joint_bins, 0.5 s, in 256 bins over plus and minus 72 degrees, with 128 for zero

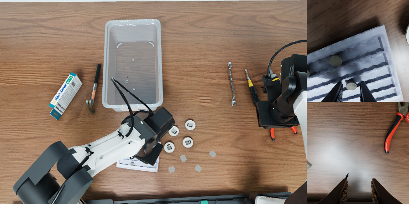R joints -9 86 68 -73 0 -12, 245 -290 142, -1 1 -100, 4 -100 -1, 26. L joints -49 98 50 -44 1 -18, 178 61 25, -2 1 -100, -47 -88 0, 19. Camera 24 4 926, 34 3 -94, 0 -100 -3

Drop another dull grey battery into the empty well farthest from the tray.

128 128 128 128 128 128 64 128 128 129 127 128 128 50
